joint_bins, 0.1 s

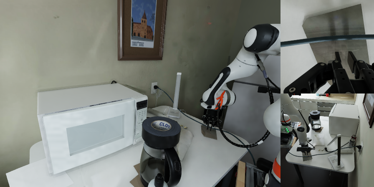R joints -62 32 4 -122 -6 154 -141, 311 -475 27, -1 -1 -100, -100 5 1, 20. Camera 191 545 551, 58 -76 -30, -79 -61 4

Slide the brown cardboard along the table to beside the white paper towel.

128 130 128 129 128 129 128 57
